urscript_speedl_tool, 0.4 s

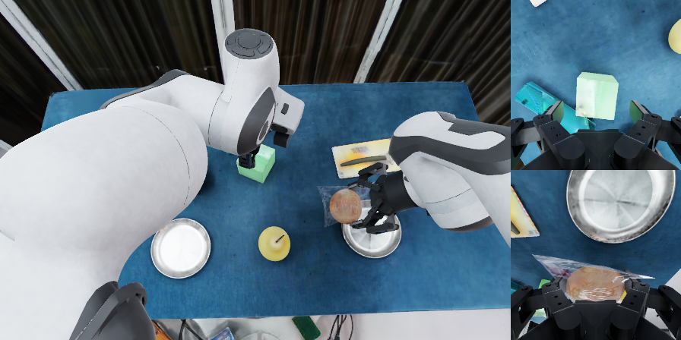R 198 755 225, -57 82 -1, 2 1 -100, 70. L -8 731 358, 3 100 -1, -35 0 -94, 85. Camera 851, -2 92 38, 100 2 0

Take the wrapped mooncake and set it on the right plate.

speedl(in_tool([0.112, 0.042, -0.019, -0.01, 0.02, 0.00]), a=5) # right
rq_move(45) # right
speedl(in_tool([-0.001, -0.002, 0.017, 0.00, -0.03, 0.04]), a=5) # left
rq_move(0) # left
